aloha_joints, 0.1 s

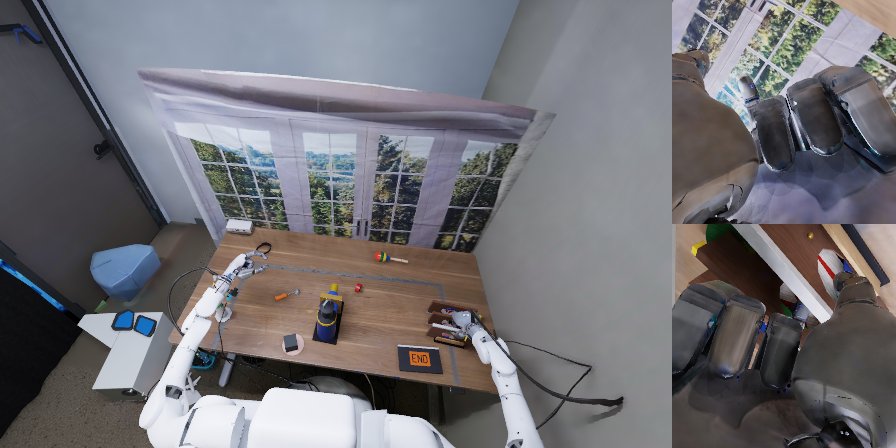R joints -92 -66 26 -95 -37 15 22, 445 -558 98, -1 -16 -99, -98 19 -2, 29, tips -45 -149 226, -41 -185 226, -17 -148 123, 4 -150 118, 19 -160 112. L joints 60 48 -2 -93 -18 -18 -12, 598 266 302, 29 -89 -34, 95 31 -1, 31, tips -69 139 224, -69 180 224, -34 144 124, -13 145 122, 3 152 113. Camera -98 -29 1280, 69 1 -72, 5 -100 4
[1.040, 0.836, -0.041, -1.619, -0.319, -0.319, -0.209, 0.33, -0.069, 0.139, 0.224, -0.069, 0.180, 0.224, -0.034, 0.144, 0.124, -0.013, 0.145, 0.122, 0.003, 0.152, 0.113, -1.601, -1.152, 0.454, -1.653, -0.648, 0.268, 0.388, 0.30, -0.045, -0.149, 0.226, -0.041, -0.185, 0.226, -0.017, -0.148, 0.123, 0.004, -0.150, 0.118, 0.019, -0.160, 0.112]

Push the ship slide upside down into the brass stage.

[1.040, 0.836, -0.041, -1.619, -0.319, -0.319, -0.209, 0.36, -0.069, 0.140, 0.224, -0.069, 0.180, 0.224, -0.034, 0.144, 0.124, -0.013, 0.145, 0.122, 0.003, 0.152, 0.113, -1.631, -1.153, 0.538, -1.701, -0.618, 0.271, 0.455, 0.33, -0.045, -0.150, 0.226, -0.041, -0.185, 0.226, -0.017, -0.148, 0.123, 0.004, -0.150, 0.118, 0.019, -0.160, 0.112]
